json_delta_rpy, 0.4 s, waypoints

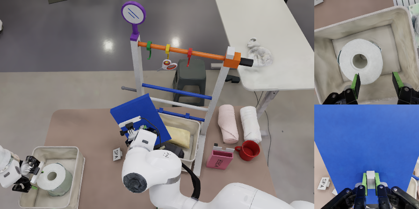R 461 45 342, 81 -2 -59, 22 -92 33, 17. L 303 501 196, -4 -24 -97, -99 15 0, 65. Camera 3 -10 1233, 55 0 -84, -1 -100 0

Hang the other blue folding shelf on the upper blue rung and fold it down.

{"right": {"position": {"x": 28.2, "y": -31.8, "z": 14.3}, "rotation": {"roll": 5.0, "pitch": -7.0, "yaw": -6.4}, "grip": 0.00}, "left": {"position": {"x": -0.5, "y": 1.0, "z": -0.2}, "rotation": {"roll": 0.2, "pitch": 0.0, "yaw": -0.1}}}
